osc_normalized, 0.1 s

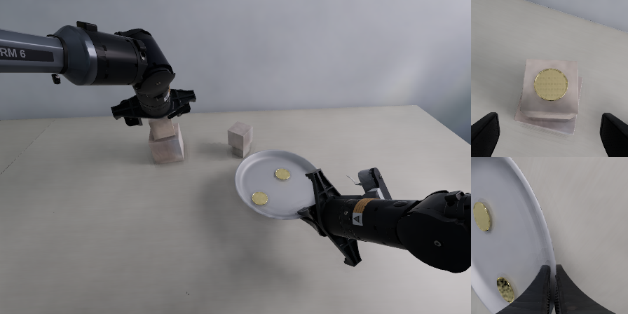R 245 -151 67, 55 34 -76, -66 -38 -65, 3. L 455 167 163, 59 26 -76, 40 -92 -1, 82. Camera 16 -16 443, 72 1 -69, -1 -100 -2

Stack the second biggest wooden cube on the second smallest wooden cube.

[0.000, 0.000, 0.000, 0.000, 0.000, 0.000, 1.00, 0.044, 0.023, -0.055, -0.001, 0.005, -0.011, -0.65]
